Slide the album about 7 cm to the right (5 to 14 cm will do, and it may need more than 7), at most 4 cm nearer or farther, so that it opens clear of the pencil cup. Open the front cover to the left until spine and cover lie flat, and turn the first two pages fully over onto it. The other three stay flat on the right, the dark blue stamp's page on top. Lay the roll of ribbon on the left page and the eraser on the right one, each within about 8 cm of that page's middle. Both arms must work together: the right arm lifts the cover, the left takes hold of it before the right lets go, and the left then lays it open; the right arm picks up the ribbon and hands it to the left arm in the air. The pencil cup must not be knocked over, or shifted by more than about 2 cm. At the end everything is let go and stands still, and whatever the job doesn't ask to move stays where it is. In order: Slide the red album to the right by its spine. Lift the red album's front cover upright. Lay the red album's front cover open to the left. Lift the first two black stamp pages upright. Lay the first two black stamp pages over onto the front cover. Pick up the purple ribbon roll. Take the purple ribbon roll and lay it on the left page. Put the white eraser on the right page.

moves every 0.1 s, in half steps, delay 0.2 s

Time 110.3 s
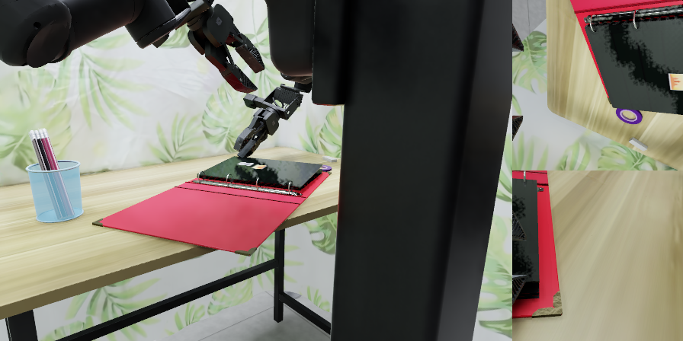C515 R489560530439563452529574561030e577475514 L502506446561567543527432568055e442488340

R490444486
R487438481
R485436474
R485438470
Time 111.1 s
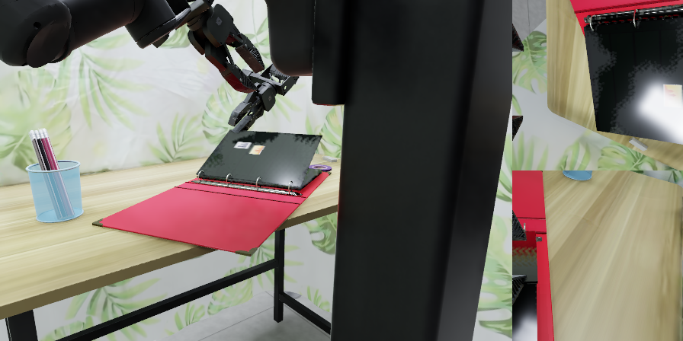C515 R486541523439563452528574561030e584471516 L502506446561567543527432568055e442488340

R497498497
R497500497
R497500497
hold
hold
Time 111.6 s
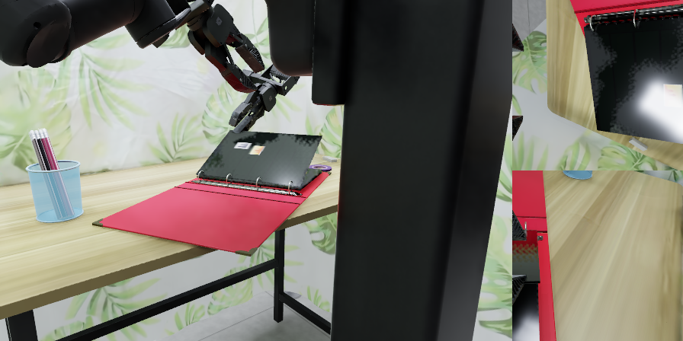C515 R486542523439563452528574561030e584471515 L502506446561567543527432568055e442488340

hold
R495466484508494496494
R491434468516488490494
R477418453520484492492
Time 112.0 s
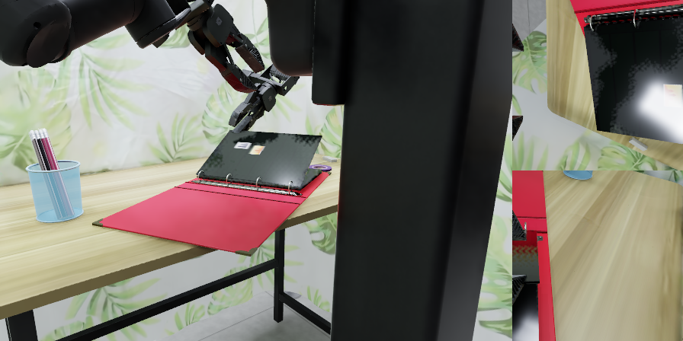C515 R486541522440564452529573562029e584471515 L502506446561567543527432568055e442488340

R473426447520484492494
R467432433523488493494
R465436432529492495500e500468515
R471452434528496497500e505468512
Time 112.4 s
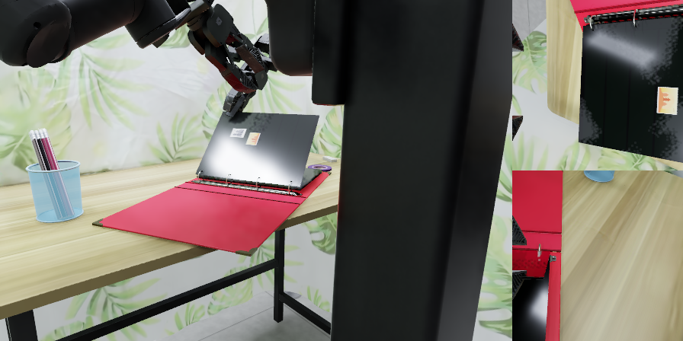C515 R482527512450575456528562574021e582468517 L502506446561567543527432568055e442488340

R479466443528498498500
R485476449521498499500
R480480443521498499500
R473482439525498500500
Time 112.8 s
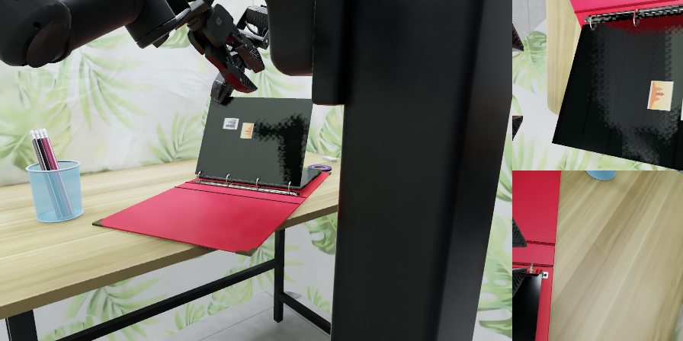C515 R476518499452583471527546585019e581464519 L502506446561567543527432568055e442488340

R477482436521494500500
R477488436519494500500
R472494436519494500500
R475496433515492500500
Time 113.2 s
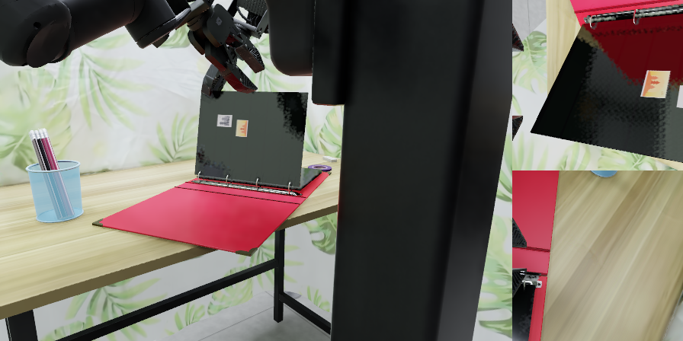C515 R471515488453587485527531591019e575465519 L502506446561567543527432568055e442488340

R478500445515494500504
R479504453515496500500
R482506457510496501500
R487504469508496501500
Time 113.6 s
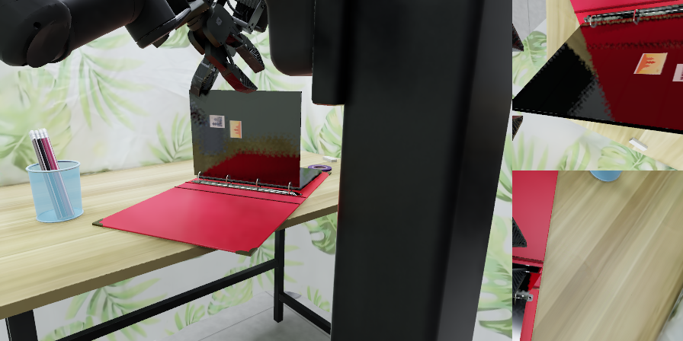C515 R466514477453588493523520595020e565468518 L502506446561567543527432568055e442488340

R491506476508498501500
R492506480506498500500e475482505
R493506483504498499500e480474508
R494502494506498500500
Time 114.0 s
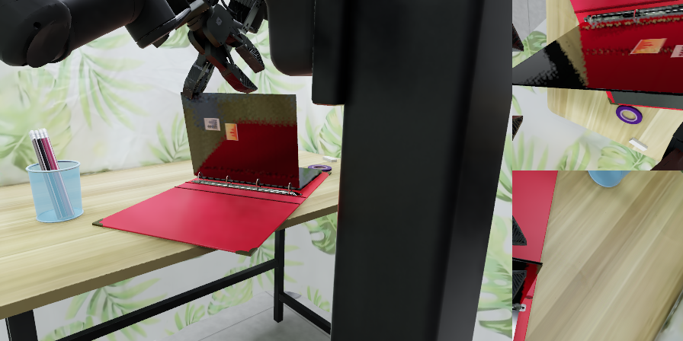C515 R463515470453588497521514597022e559470516 L502506446561567543527432568055e442488340

R495504490504498499500
R496504492504500499500
R494504492e486480506
R494504492504500499500e485474508
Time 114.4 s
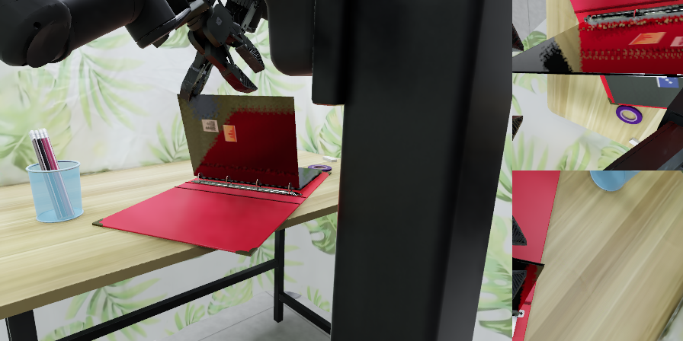C515 R462516468453588499519512597022e556467517 L502506446561567543527432568055e442488340

hold
hold
R501500504
R501500504
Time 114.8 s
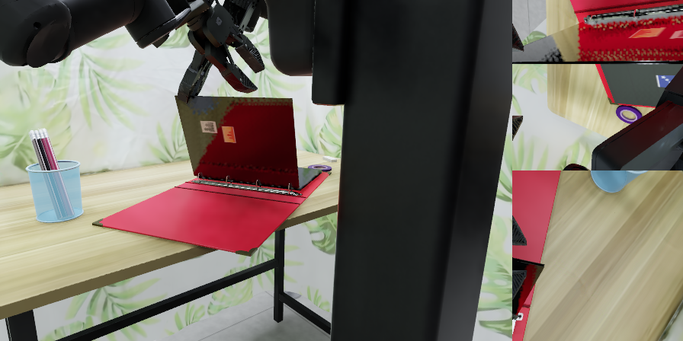C515 R461517466453588500519510598022e553464518 L502506446561567543527432568055e442488340

hold
L503520505
L505542510
L506552513501500498475
Re499478508 L507552511499500497475
R500500500500500500520e499478508 L504534506498500499481
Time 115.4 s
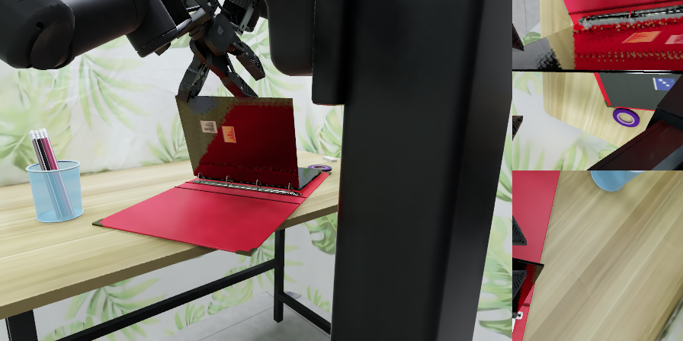C515 R461517466453588501519509598022e553464518 L503511448561566544527431567052e443488340

R499498502502500501520 L504510501500502500493
R501500498500500500514
R501500496498500499505
hold
